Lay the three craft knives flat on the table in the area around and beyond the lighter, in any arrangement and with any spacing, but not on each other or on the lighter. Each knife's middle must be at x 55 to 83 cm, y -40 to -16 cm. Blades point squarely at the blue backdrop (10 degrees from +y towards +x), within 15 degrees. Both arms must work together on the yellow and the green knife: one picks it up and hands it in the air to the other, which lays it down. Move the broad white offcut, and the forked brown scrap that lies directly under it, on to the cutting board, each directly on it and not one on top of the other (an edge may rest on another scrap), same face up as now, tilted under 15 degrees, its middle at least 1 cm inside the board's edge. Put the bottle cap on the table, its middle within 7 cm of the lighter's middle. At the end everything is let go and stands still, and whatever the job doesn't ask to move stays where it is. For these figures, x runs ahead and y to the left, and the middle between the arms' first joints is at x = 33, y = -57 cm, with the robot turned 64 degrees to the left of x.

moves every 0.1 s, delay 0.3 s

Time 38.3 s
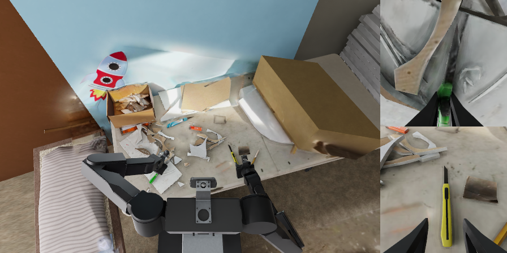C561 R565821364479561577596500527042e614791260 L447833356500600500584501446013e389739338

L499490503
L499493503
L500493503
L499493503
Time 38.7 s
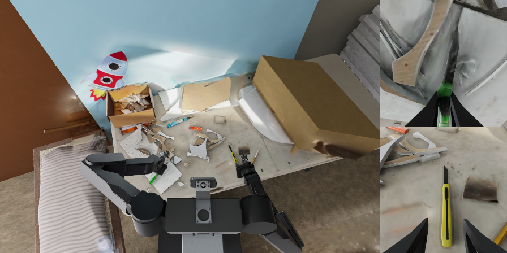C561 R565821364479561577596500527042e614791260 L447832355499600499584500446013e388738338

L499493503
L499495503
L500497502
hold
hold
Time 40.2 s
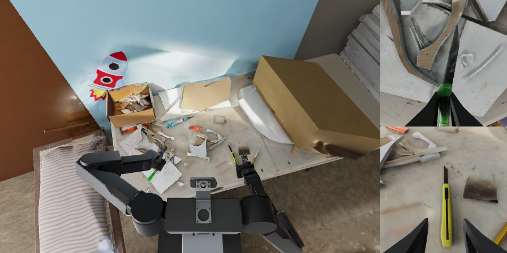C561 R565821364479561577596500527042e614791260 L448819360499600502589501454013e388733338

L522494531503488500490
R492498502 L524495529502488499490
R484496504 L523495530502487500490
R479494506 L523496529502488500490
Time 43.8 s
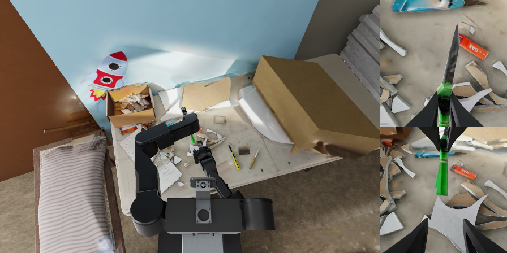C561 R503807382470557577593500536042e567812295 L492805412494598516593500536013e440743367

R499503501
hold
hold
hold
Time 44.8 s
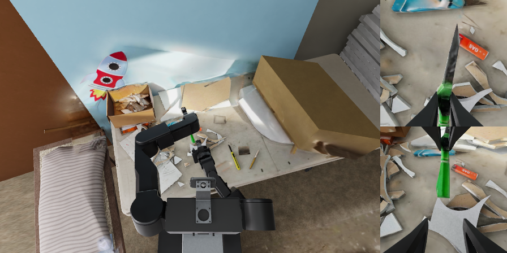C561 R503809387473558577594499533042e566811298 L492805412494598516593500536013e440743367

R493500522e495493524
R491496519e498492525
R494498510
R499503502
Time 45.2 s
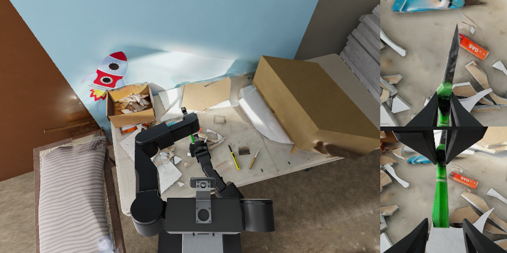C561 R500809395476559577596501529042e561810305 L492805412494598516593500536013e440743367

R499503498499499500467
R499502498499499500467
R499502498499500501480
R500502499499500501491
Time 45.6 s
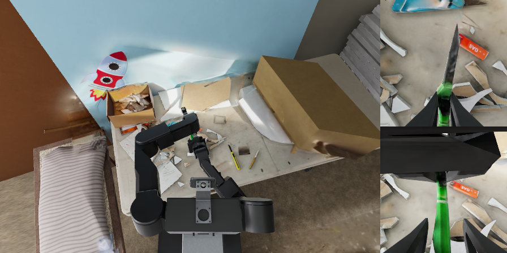C561 R498808399475558578595500530029e561808310 L492805412494598516593500536013e440743367

R501502499499500501491
R501501500500500500491
L499499500500500499527
L499499500500500500527
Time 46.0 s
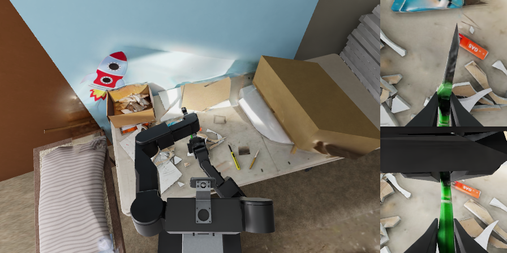C561 R497808398474558578595501531018e561808310 L492805412493598516593500536013e440743367

L500499500500500500521
hold
hold
hold
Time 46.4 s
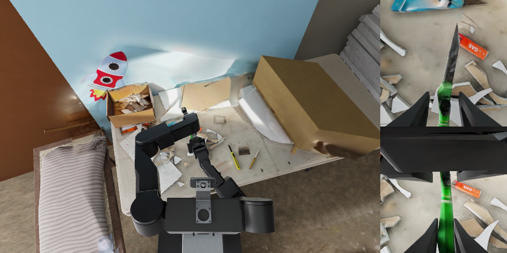C561 R497808398474558578595501531018e561808310 L492805412493598516593500536038e440743367

hold
R504506490 L502489496500504500500
R507512482 L504478491500508501500
R518514475499500500490 L502480493501512502508
R528509477499501499490 L502490496501514501508
R530504479 L500501493499514502505
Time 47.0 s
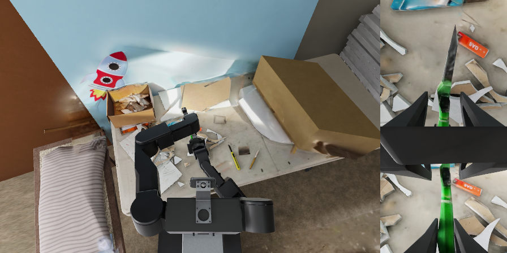C561 R498811395474559576595502531018e562809307 L492803410494599515595501532038e440741367

R531502481500500500490 L499504492499513502505
R533503481499500499490 L500502493500513502505
R535501483499501499490 L500500494500513502500
R533501482 L500501494500513502506
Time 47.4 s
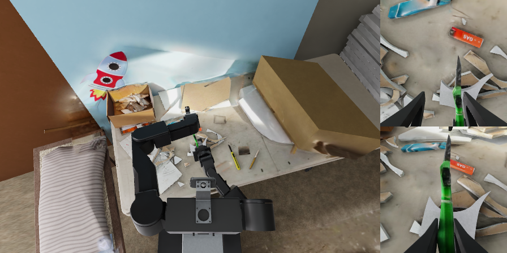C561 R508817386475562575595502530018e571811297 L493801409495598517599503514047e437735368

R533501482499500499490 L500501494500513502505
R535502482 L499502495500513502500
R534501483499500499490 L499501495501514502505
R533502481 L499501495501513502505
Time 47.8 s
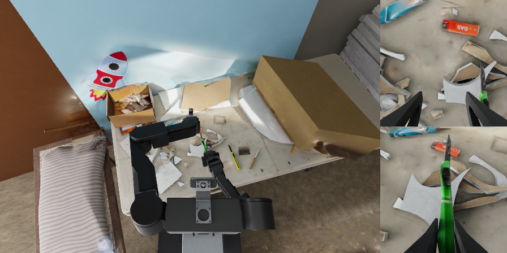C561 R521820379477565573596501528018e581810288 L495803406496599516600505495054e436734368

R533501482499500499490 L499501494500513502500
R533502482499500499490 L500502494500513502506
R533501483499501498490 L499502495501513502506
R533502482 L500502494500513502500
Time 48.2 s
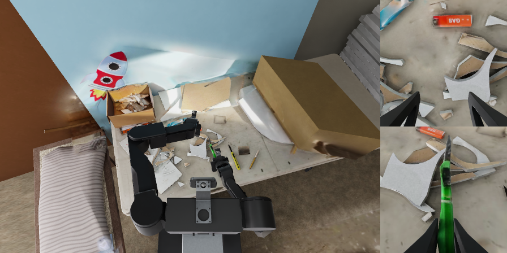C561 R534824371479568570596501528018e593806280 L496805404497599516597507476058e434732367

R531504482499500499490 L500502493500513502505
R532508482498500498490 L500502494501514502505
R529507485 L500503493500513502500
R519512490 L500504492500515503500
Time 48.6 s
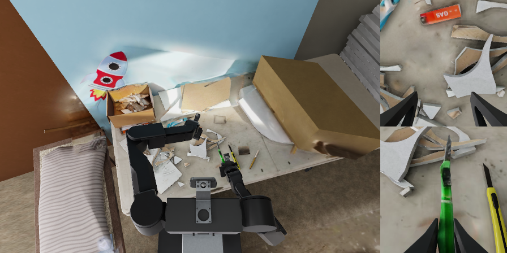C561 R546827364481570569596501526018e602801271 L497806401498599516591508459065e433731367

R511518495 L501504492501518503500
R504517498 L500504492500519503500
R504515498 L499503493500519503500
R500508499 L499502495500519503500
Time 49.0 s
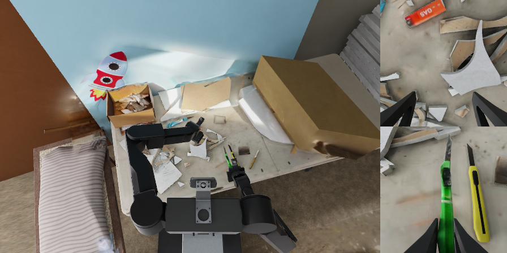C561 R553832360481569569596500527018e609796265 L498809398499599516578511439068e433729367

R499506499 L499503495500519503500
R498503499 L498504495501518503500
R499501499 L498504496500518503500
L498503496500518503500
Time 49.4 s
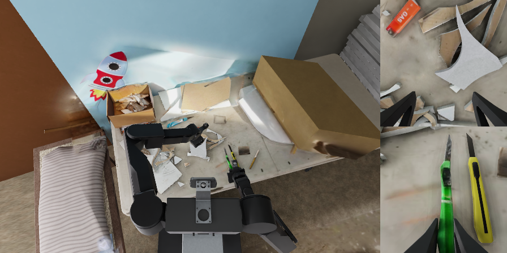C561 R555836360482570569597499526018e609796264 L499811394501599515557512419068e433727367

R498501499 L499503498501518502500
R497501499 L500504497500518503500
L500504498501517503500
L501504499501518503500
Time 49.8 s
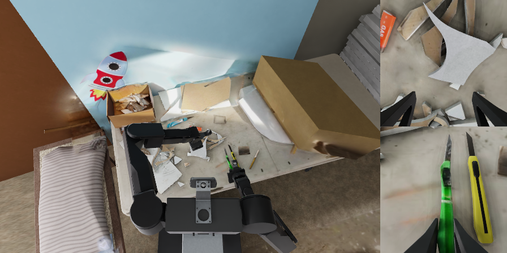C561 R555836360482570569597500526018e609796264 L500813390503599513531512406068e434725368

L503504496500519503500
L503504497501518503500e505503501
L503504497501518503500e503505501
L504508500500509500500
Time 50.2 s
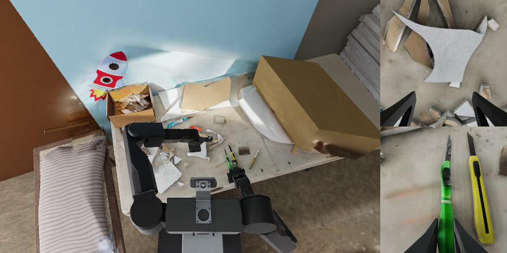C561 R555836359482570569596500526018e609796264 L500815387502599511503511401068e435724368

L502513501
L501513501
L501511501
L501511501e501514499
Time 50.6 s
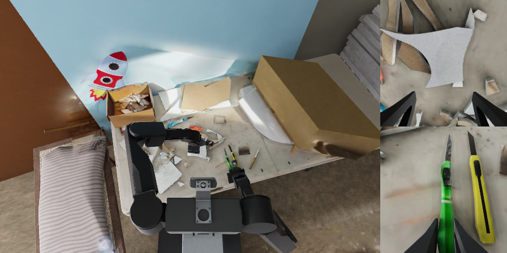C561 R555836359482571568596500526018e609796264 L501817387502599512488513402068e436725368

L501511500e500515499
L502511499
L499507503
L500504503
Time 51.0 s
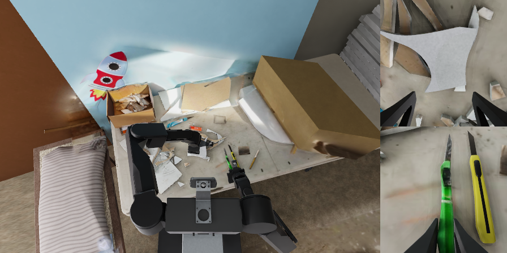C561 R555836359481571568596500526018e609796264 L501821387502599512487512402068e437728368

L501503501
L501503500
L501502500
L501502500
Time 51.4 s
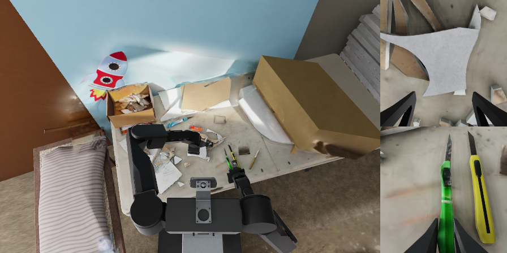C561 R555836359481571568596500526018e609796264 L501822388502599512488513402068e437730368

L502502499
L502501500
hold
hold
hold
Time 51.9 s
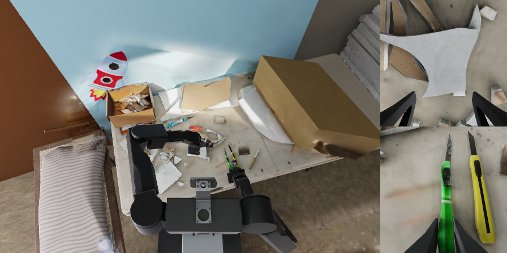C561 R555836359481571568596500526018e609796264 L501823388502599512488512402068e437731368

hold
R500500500499500500525 L500504500500500500506
R500500500499500500525 L500508500500500500506
R500487502503500501519 L500511499
R499475504507500502500 L500512498
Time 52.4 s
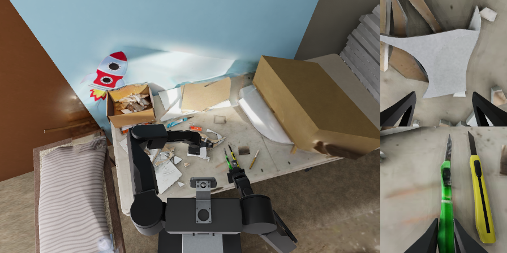C561 R555836359481571568596500526023e609796264 L501823388502599513488513402070e437731368

R499462504509500503500 L500510499499499501500
R501456501510500502500 L499510498
R503462500508500501500 L499508499e499510498
R513474510505500500500 L499507498e498510498
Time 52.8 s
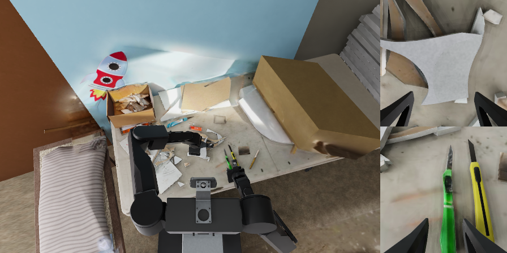C561 R553830360479566572596501527041e609796264 L502826388503599513488513402073e438734368

R525484521503501499500 L500507499
R533487528503502498500 L497505502
R526491523502502498500 L498503502
R525494520501502498500 L499504500
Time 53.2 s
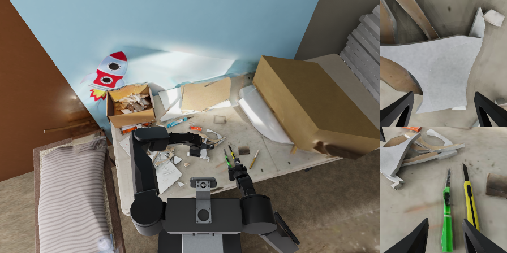C561 R556821362477561576596502527041e611794263 L502829387502599512488512401073e439736368

R527494523 L499505499
R536491530502503498500 L499506499
R529492523502503497500e507494510 L500504499
R525495520501503498500 L500504499
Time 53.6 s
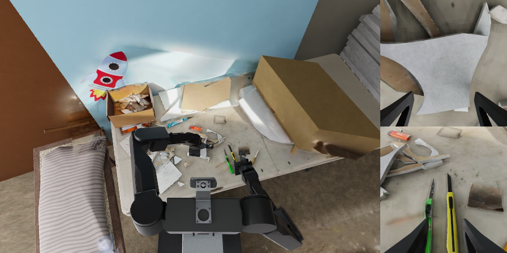C561 R564818370478560576597503526041e616791268 L502830388502599512489512401073e439737368

R526494523 L500504499
R532491528501503499500 L499505499
R530492521502503497500 L499504499
R524495516501502498500 L499504499
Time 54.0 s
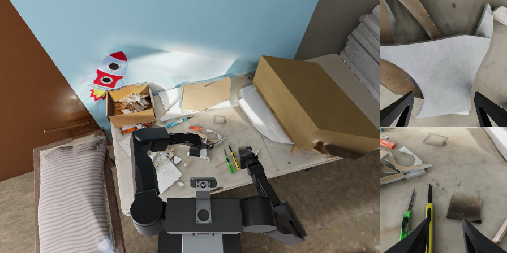C561 R572817379479559578597503524041e619789272 L502831389502599512489512401073e439738368

R519496514 L499504498
R521493517 L499504498
R520493514501502498500 L499503498
R515495511 L498502499
